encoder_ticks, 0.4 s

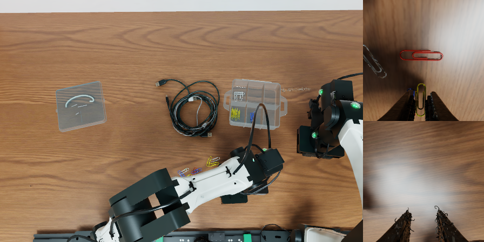R joints -5 84 61 -68 -1 1, 236 -274 111, -2 0 -100, -14 -99 0, 17. L joints -66 116 79 -56 1 22, 149 -67 25, -3 6 -100, -100 -6 3, 7. Camera 41 30 897, 34 3 -94, 1 -100 -3
1992,3007,2744,1273,2039,2063,17,1299,3367,2941,1410,2056,2299,7

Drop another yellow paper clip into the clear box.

1992,3007,2744,1273,2039,2063,18,1301,3343,2960,1407,2056,2301,0
